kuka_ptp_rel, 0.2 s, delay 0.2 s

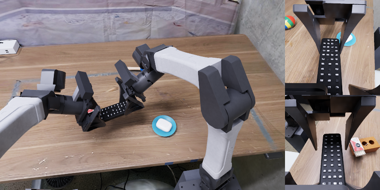R joints 23 105 81 -56 -53 -75, 291 -6 110, -22 78 -59, 97 25 -3, 49. L joints -13 77 50 -31 47 48, 265 87 114, 20 -80 -57, -97 -26 3, 74. Camera -128 2 699, 62 -11 -78, -16 -99 1

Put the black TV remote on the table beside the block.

R: PTP_REL {A1 -3.43, A2 0.55, A3 2.69, A4 -7.38, A5 -0.55, A6 -8.24}
R: GRIP(5.9)
L: PTP_REL {A1 7.88, A2 -0.09, A3 4.30, A4 -12.70, A5 2.77, A6 11.50}
